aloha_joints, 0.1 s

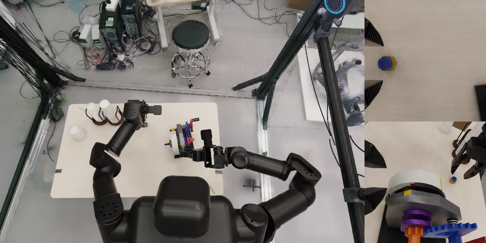R joints 124 -118 -100 -134 -122 19 -33, 326 -8 175, 27 67 -69, 33 -73 -59, 29. L joints -54 26 -56 -62 -35 27 -83, 557 237 36, 0 0 -100, -100 0 0, 49. Camera 48 -5 1288, 38 0 -93, 0 -100 -1
[-0.948, 0.459, -0.980, -1.088, -0.615, 0.466, -1.453, 0.52, 2.166, -2.060, -1.747, -2.335, -2.128, 0.328, -0.572, 0.30]

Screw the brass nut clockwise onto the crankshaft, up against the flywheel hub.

[-0.944, 0.448, -0.982, -1.060, -0.614, 0.454, -1.435, 0.53, 2.166, -2.060, -1.747, -2.335, -2.128, 0.328, -0.572, 0.30]
